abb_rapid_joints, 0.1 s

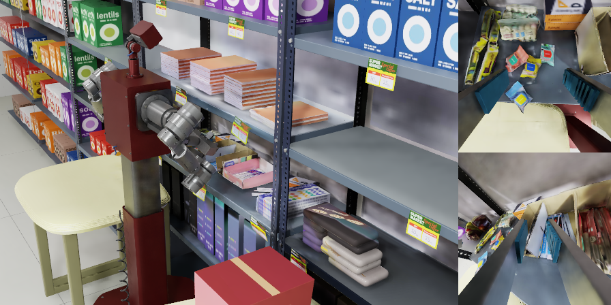R joints 130 -108 0 69 -25 -59 -73, 420 127 132, 79 48 -38, 30 -84 -45, 24. L joints 58 52 89 121 -41 -113 158, 367 400 142, 56 1 -83, 5 -100 2, 74. Camera -848 -1966 1091, 50 78 -38, 84 -54 0
T_ROB_R: MoveAbsJ [129.6,-108.4,0.5,69.4,-25.4,-59.2,-73.1], vmax, fine, tool0;
T_ROB_R: g_MoveTo 24.4;
T_ROB_L: MoveAbsJ [58.2,51.7,89.0,121.1,-41.4,-112.6,157.8], vmax, fine, tool0;
T_ROB_L: g_MoveTo 74.0;

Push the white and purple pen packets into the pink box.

T_ROB_R: MoveAbsJ [129.8,-107.2,2.8,73.2,-27.0,-59.6,-77.1], vmax, fine, tool0;
T_ROB_R: g_MoveTo 24.0;
